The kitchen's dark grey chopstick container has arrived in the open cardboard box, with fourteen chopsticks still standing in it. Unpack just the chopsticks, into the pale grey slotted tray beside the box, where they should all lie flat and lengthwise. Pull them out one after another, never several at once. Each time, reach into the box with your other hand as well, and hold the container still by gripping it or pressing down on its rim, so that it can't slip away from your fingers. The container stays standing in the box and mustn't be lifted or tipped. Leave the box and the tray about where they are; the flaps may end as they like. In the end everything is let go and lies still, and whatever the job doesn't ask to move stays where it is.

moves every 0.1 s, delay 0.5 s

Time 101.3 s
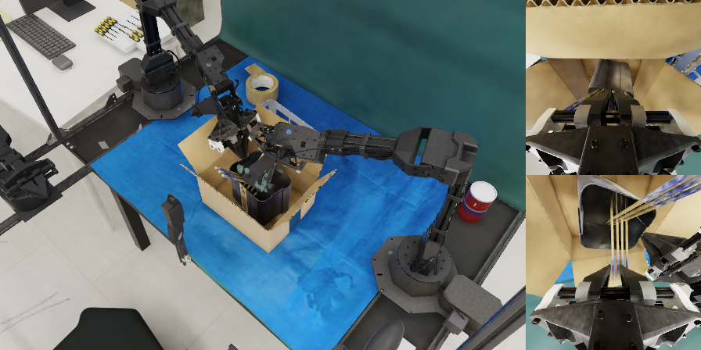C554 R509728433499586551418470549014 L486742440520595475566505575000

R502502502 L499505502
L499505503
L499505503
L499505502
L499505503
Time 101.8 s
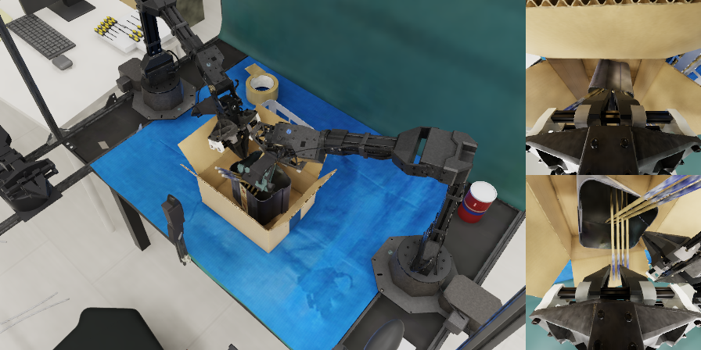C554 R510729434500586551418471550014 L486742440520595475566505575000

L499505502
R501506503500499500500 L499505503
R502512506 L499505503
R502516508 L499505502
R503518509 L499505502
R502515507 L499505503
R502512506 L499505502
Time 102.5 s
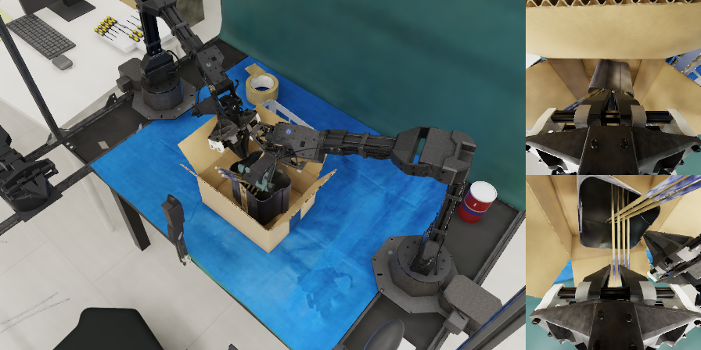C554 R510729434501586551418471550014 L486742440520595475566505575000

R500507503 L499505502
R500503501 L499505502
L499505503
L499505503
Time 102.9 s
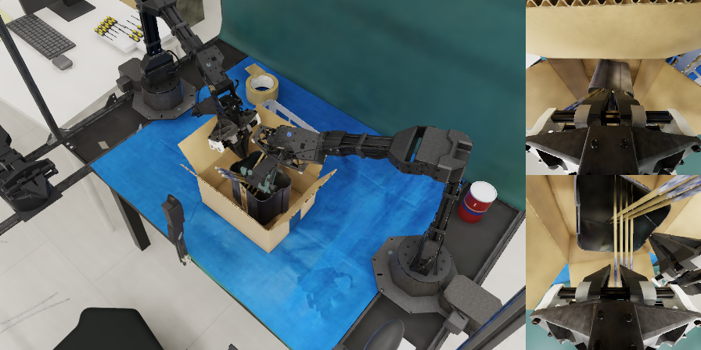C554 R511735437500586551417472549014 L486742440520595475566505575000

L499505502
L499505502
L499505503
L499505502
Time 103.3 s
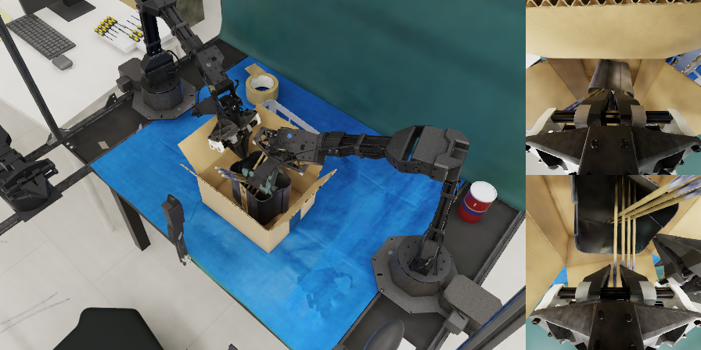C554 R512737438500586551417472549014 L486742440520595475566505575000

L499505503
L499505502
L499505502
L499505503
L499505503
R499499500500499499485 L499505503
R499499500500500500485 L499505502
R499499500500500500495 L499505502
L499505502
L499505502
